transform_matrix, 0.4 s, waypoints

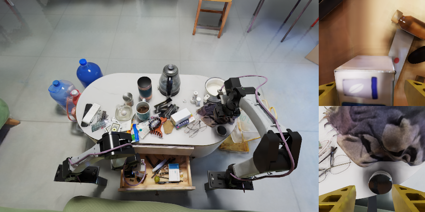R 299 -345 123, 14 2 -99, 16 -99 0, 38. L 71 132 -215, 2 -25 -97, -100 -6 -1, 66. Camera -106 -44 901, 50 3 -87, 4 -100 -1
right matrix: 0.976 0.162 0.145 0.299 0.161 -0.987 0.019 -0.345 0.146 0.005 -0.989 0.123; gripper: 0.038
left matrix: 0.056 -0.998 0.020 0.071 -0.966 -0.059 -0.253 0.132 0.254 -0.006 -0.967 -0.215; gripper: 0.066

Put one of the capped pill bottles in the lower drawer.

right matrix: 0.982 0.073 0.174 0.358 0.072 -0.997 0.011 -0.307 0.175 0.001 -0.985 0.124; gripper: 0.037
left matrix: 0.056 -0.998 0.018 0.070 -0.967 -0.059 -0.247 0.133 0.248 -0.003 -0.969 -0.198
